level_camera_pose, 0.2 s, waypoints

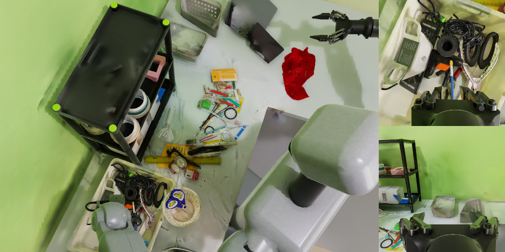R 456 975 733, -94 27 21, 22 2 98, 89. L -209 1173 67, -1 99 12, 100 0 5, 36. Camera 1273, 0 94 33, 100 0 0
R614744433406527521522502598089 L448793267499599512600500505036

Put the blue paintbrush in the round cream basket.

L448799269499600506600500509020
